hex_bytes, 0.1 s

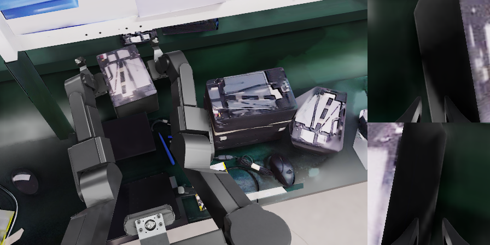R -121 943 759, -51 79 33, 80 31 52, 22. L -296 941 686, 19 83 53, 91 -35 22, 21. Base. Camera 992, 0 87 50, 100 0 0

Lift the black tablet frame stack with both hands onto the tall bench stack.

8067E980C80180C7FBC3780383180E7CE7F87CEC1D8008007F7
